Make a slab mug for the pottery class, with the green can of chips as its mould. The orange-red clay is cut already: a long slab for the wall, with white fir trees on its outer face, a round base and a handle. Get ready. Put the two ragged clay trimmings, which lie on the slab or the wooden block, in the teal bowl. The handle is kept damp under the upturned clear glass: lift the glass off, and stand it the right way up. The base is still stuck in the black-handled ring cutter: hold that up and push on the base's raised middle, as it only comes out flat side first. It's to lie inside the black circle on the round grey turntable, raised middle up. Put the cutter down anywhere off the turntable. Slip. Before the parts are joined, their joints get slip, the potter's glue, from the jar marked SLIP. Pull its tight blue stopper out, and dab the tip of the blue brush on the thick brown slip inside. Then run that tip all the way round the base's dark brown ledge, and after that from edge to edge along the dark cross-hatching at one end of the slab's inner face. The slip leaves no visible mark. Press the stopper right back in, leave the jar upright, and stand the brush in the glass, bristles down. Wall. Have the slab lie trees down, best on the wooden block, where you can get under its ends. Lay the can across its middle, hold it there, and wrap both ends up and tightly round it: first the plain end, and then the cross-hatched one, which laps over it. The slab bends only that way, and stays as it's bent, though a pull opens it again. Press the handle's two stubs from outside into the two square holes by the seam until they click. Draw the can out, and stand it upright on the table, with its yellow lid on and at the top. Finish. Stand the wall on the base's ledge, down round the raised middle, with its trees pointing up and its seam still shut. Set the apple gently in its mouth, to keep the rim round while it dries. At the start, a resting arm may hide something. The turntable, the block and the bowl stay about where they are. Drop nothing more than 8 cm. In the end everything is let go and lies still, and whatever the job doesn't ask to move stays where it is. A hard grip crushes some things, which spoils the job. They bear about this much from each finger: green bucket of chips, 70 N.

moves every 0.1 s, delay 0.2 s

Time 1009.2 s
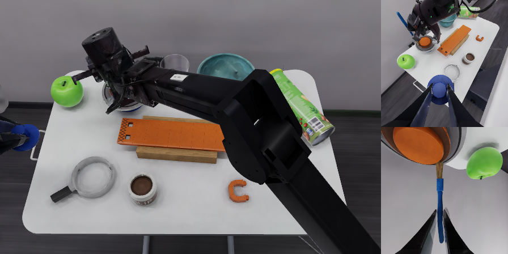C558 R447640388459551576412499453012 L422627325562568540557497418025

R499481504502501502490
R498482504503500503490
R498484504503500503490
R498484504503500503490
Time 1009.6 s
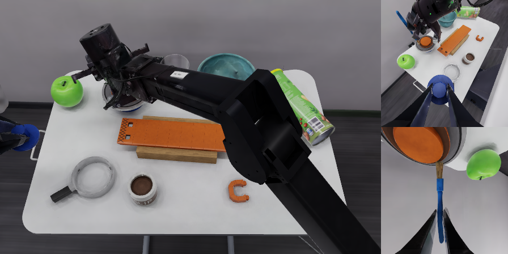C558 R448640388460553575412500453012 L422627325562568540557497418025

R498484504503501503490
R498484504503501503490
R498484504503501503490
R498485504503501503490
R498485504503500503490
R499485504503501503490
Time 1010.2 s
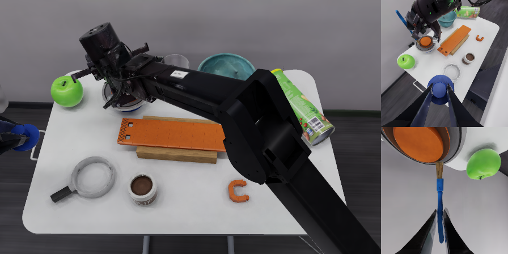C558 R448639388460553575412500453012 L422627325562568540557497418025

R498486504503501503490
R498486504503501503490
R498486504503500503490
R499486504503500503490
R498486503503501503490
R498485504503501503490
R498485504503501503490
R498485504503501503490
R498486504503500503490
